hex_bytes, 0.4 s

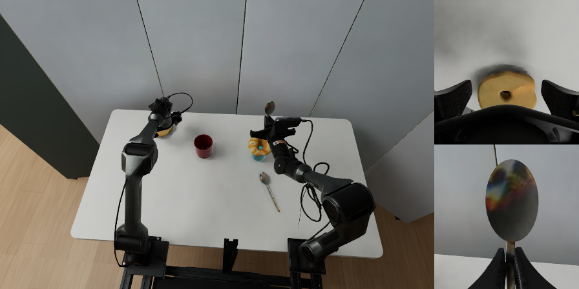R 181 794 586, -14 20 97, 99 9 12, 7. L -252 999 687, -15 97 21, -77 2 -63, 99. Camera 1054, -1 86 52, 100 1 0

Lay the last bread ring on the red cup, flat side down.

6C38077F98187F8833FA77E38129337FB807803000
